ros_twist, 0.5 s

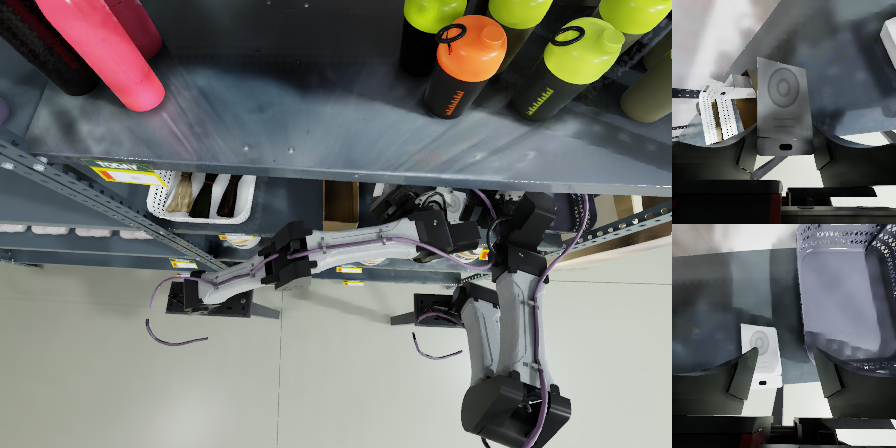R 252 -358 101, 84 -7 -53, -8 -100 1, 87. L 225 -120 110, 81 16 -57, -27 -76 -59, 74. Camera -59 -11 831, 31 1 -95, 5 -100 0

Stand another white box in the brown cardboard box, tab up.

right_twist: {linear: {x: 0.000, y: 0.000, z: 0.000}, angular: {x: 0.00, y: 0.00, z: 0.00}}
right_gripper: {position: 0.087}
left_twist: {linear: {x: -0.002, y: 0.035, z: 0.052}, angular: {x: 0.53, y: 0.15, z: -0.42}}
left_gripper: {position: 0.032}
